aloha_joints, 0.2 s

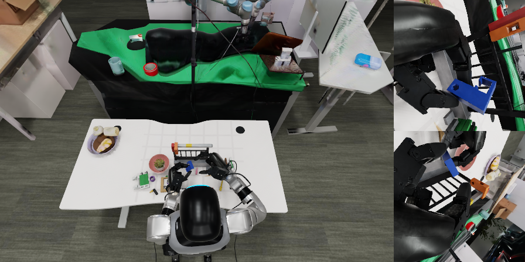R joints -17 -40 28 -11 10 3 -2, 293 -21 207, -8 90 -42, 85 28 45, 54, tips -10 55 129, -3 119 127, -44 50 62. L joints 0 2 -17 8 7 3 20, 317 26 119, 38 -91 -17, -91 -33 -25, 21, tips -14 -74 125, -13 -104 124, -52 -47 58. Camera -146 11 1138, 57 -3 -82, -7 -100 -1
[-0.006, 0.030, -0.294, 0.135, 0.128, 0.057, 0.352, 0.21, -0.014, -0.074, 0.125, -0.013, -0.104, 0.124, -0.052, -0.047, 0.058, -0.293, -0.695, 0.488, -0.190, 0.170, 0.045, -0.042, 0.52, -0.010, 0.055, 0.129, -0.003, 0.119, 0.127, -0.044, 0.050, 0.062]

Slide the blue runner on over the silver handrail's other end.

[-0.019, 0.017, -0.301, 0.159, 0.132, 0.063, 0.367, 0.00, -0.014, -0.074, 0.125, -0.013, -0.104, 0.124, -0.052, -0.047, 0.058, -0.378, -0.711, 0.538, -0.236, 0.113, 0.247, -0.042, 0.59, -0.010, 0.055, 0.129, -0.003, 0.119, 0.127, -0.044, 0.050, 0.062]
